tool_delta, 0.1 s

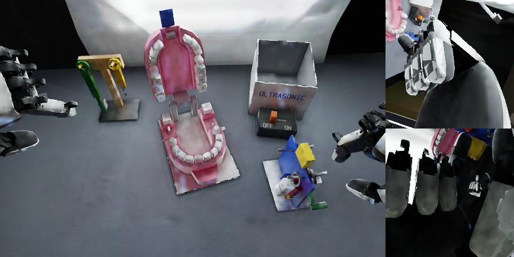R 237 373 177, -68 73 4, 36 37 -86, 29, tips 38 99 69, 40 46 76, 25 72 4, 39 72 -9, 54 69 -26. L -234 280 221, 39 92 0, 86 -37 35, 54, tips 28 -109 71, 31 -32 74, 17 -69 6, 32 -69 -7, 46 -70 -20. Camera 485, -4 81 59, 100 5 0

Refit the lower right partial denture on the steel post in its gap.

R506504511504491516507t500500500i500500500 L500500500500500500505
